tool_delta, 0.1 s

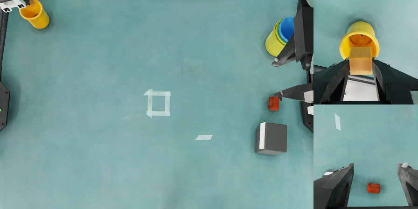R 222 434 142, -40 92 2, 5 0 100, 48. L -312 548 382, 1 100 1, 27 1 -96, 24. Camera 668, 1 98 21, 100 -1 0

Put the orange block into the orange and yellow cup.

R500500500 L494495509499499497476
